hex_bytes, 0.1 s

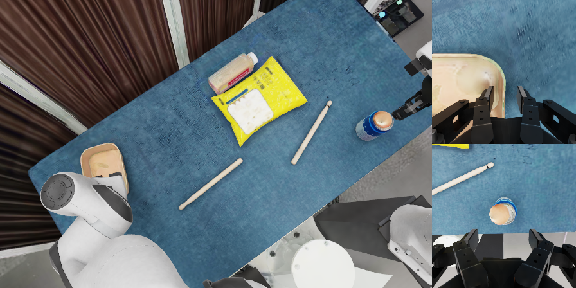R 462 766 256, 0 100 0, 83 0 56, 70. L -299 964 36, 0 100 -3, 27 -2 -96, 33. Camera 1007, 0 98 21, 100 0 0

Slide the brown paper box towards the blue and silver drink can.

8008008008008008002CF80085E7F4800800800CFF
